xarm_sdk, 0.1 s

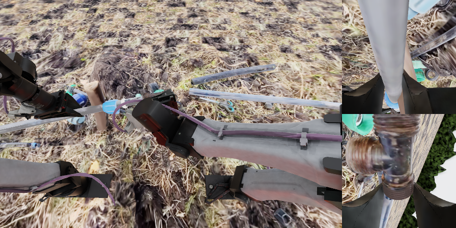R 279 -38 408, 88 19 -43, 39 20 90, 40. L 239 297 363, 4 -20 -98, 99 16 0, 23. Camera -13 -53 818, 48 1 -88, 1 -100 -1
right.set_servo_cartesian([279.4, -38.2, 408.2, 115.3, 5.6, 104.8])
right.set_gripper_position(395)
left.set_servo_cartesian([238.6, 297.1, 363.0, 179.8, 11.7, 99.2])
left.set_gripper_position(224)

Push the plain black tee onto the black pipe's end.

right.set_servo_cartesian([284.3, -26.1, 401.4, 115.1, 1.6, 109.7])
right.set_gripper_position(256)
left.set_servo_cartesian([235.6, 296.2, 362.0, 180.2, 12.0, 98.7])
left.set_gripper_position(113)
